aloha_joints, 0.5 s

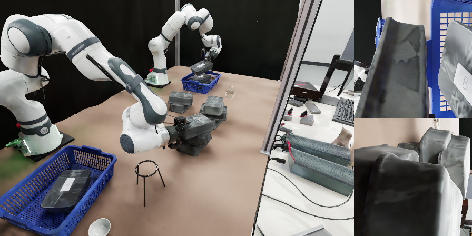R joints 9 39 5 -108 98 122 123, 623 -183 116, 18 92 -34, 6 33 94, 85. L joints 6 41 53 -111 -54 57 -97, 355 702 197, 2 -96 -27, 2 27 -96, 48. Camera 948 -853 630, -42 75 -51, 87 49 0
[0.101, 0.723, 0.920, -1.945, -0.942, 0.991, -1.687, 0.54, 0.166, 0.673, 0.080, -1.880, 1.704, 2.130, 2.153, 0.97]

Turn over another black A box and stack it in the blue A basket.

[0.115, 0.771, 0.904, -1.916, -0.947, 1.003, -1.687, 0.09, 0.178, 0.678, 0.085, -1.868, 1.712, 2.146, 2.167, 0.97]
